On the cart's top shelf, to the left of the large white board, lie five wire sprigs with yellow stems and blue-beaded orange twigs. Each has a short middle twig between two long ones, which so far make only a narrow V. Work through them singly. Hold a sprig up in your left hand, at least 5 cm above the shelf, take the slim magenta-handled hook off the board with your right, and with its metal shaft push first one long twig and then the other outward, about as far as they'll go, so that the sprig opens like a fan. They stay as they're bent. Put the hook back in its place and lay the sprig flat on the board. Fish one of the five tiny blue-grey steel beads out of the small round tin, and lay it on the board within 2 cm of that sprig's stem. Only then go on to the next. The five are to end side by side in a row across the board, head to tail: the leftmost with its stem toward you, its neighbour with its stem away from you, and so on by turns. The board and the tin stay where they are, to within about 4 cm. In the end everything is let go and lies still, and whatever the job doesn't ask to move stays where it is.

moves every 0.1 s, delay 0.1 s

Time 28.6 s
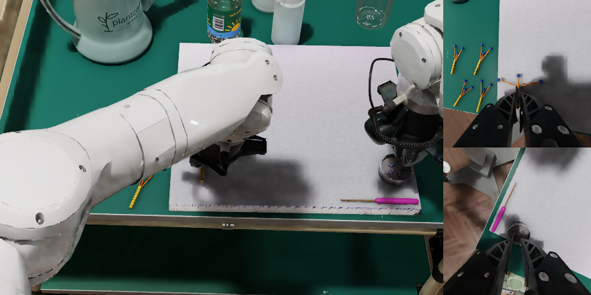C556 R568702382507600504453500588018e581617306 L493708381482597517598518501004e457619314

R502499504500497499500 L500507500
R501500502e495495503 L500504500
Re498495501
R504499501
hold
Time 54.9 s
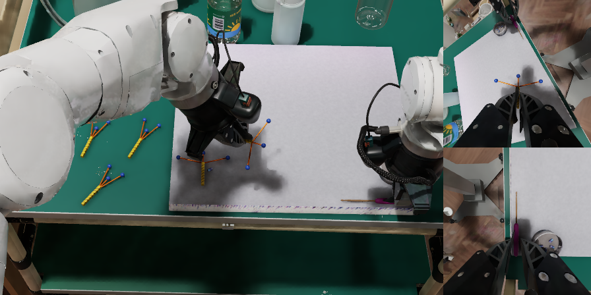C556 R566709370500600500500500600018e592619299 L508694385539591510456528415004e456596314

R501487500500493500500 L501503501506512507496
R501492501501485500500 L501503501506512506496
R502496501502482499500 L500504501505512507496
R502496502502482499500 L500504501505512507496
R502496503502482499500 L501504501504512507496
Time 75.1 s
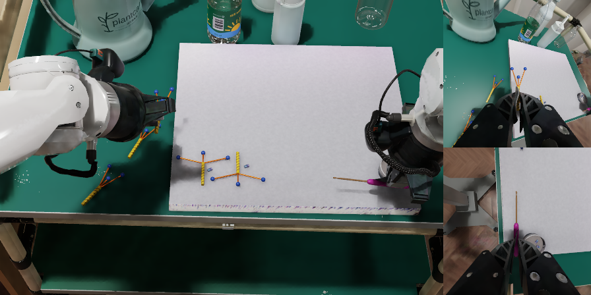C556 R561703375486598513506488599008e597615296 L479690391541576550591459489004e408613299

R483496514505501508493 L522498495499500497496
R476495521507502510493 L524497496499499496496e505509503
R477496520506503509493 L527497495499500496496e506510503
R477497520506502509493 L527498495499499495496
R475497524507502511493 L529496495499498494496
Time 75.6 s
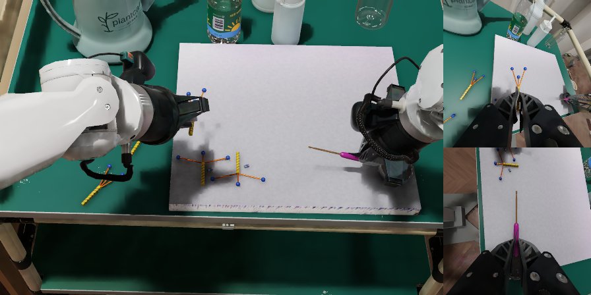C556 R551701385472593525512478597008e596619297 L491687389545574550588453491004e411616301

R477497520506502510493 L527497494499499495496
R478497520506503511493 L528496494499499494496
R477497520507503512493 L530496495498498493496
R483499514505502509493 L525497495498499495496
R488498509505502509493 L520497496498499493496
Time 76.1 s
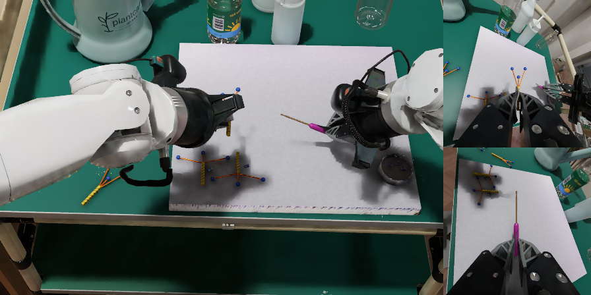C556 R539700396456581538521468593008e592624298 L505684386552570550582443495004e415619303

R490496509507503511493 L517496497498498491496
R493498506505502509493 L515497497498498493496
R490491501504501509493 L516491498498498492496
R484481501506502510493e510509490 L519485499498498490496
R489487499504501506493e507507492 L512490499498499493496
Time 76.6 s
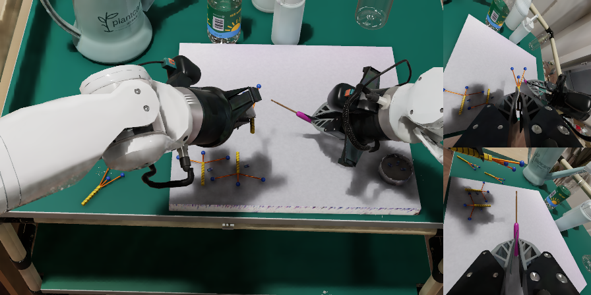C556 R534696399445568548530462588008e593628296 L513679386560563549572431501004e416620303

R495495498 L505498499
R501498500 L501502499
R502499501 L501502499
L501502499
L501502499
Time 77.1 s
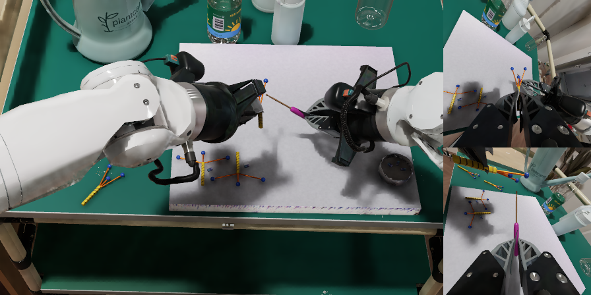C556 R532695399443566549530462587008e594630294 L514678386561562549570429502004e416621303

hold
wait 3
R496496500
R492492500
R486487500
R482485500
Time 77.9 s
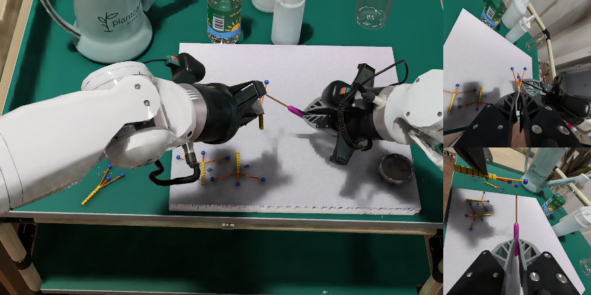C556 R531693398444567549530462587008e594629295 L514679385561562549570429502004e417621303

R480492497
R481499495
R485506492
R488510489
R491509488
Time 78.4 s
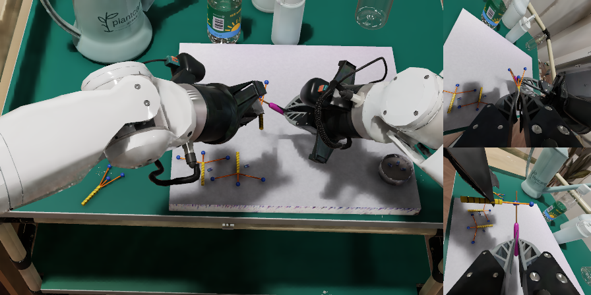C556 R523691397444566549531461587008e593629295 L514679385561562549570429502004e417621303

R495508487
R497505489
R498505490
R499503494
R499503497
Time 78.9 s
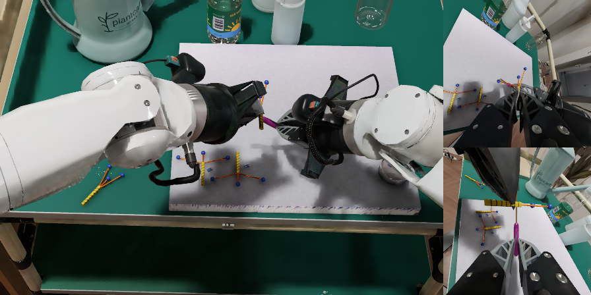C556 R521693393443566549530461587008e595630293 L514679385562562549570429502004e417621303

R501500507
R504497517
R511488520
R515483516
R516482507
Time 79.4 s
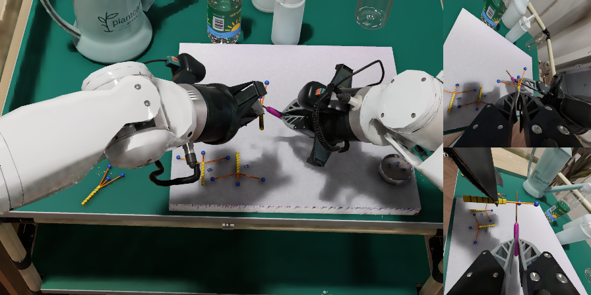C556 R524691398443567548530462588008e594629295 L514679385562562549570429502004e417621303

R516482499
R513486492
R509487490
R506491487
R505492486e513502488
